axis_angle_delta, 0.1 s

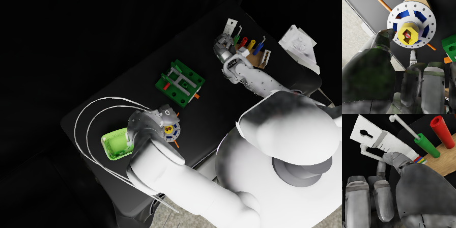R 552 -306 169, 58 -81 -8, -82 -57 -5, 3, tips -37 -90 189, -36 -100 190, -22 -78 94, -2 -80 88, 17 -86 79. L 355 192 173, -4 17 -99, 23 -96 -17, 51, tips -57 67 193, -56 129 193, -27 82 91, -7 83 86, 12 89 76. Camera 222 258 1208, 16 -11 -98, -59 -81 -1

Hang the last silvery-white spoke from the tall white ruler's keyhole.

right position: 1.5 -2.5 0.1; rotation: -0.47 -0.75 0.46 2.1; gripper: 0.0; thumb: 0.0 0.0 0.0; index: 0.0 0.0 0.0
left position: 0.0 0.0 0.0; gripper: 5.4; thumb: 0.0 0.0 0.0; index: 0.0 -0.1 0.0
